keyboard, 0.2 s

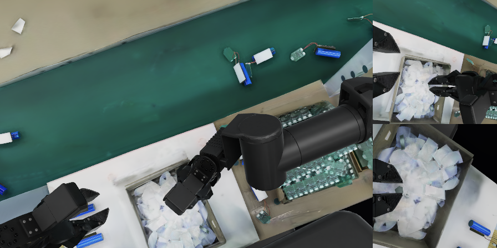R -16 942 44, -31 88 -35, -76 0 65, 17. L -177 767 22, 41 86 29, 57 0 -82, 33. Camera 1030, 0 97 24, 100 0 0

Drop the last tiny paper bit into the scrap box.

R> f5 x7
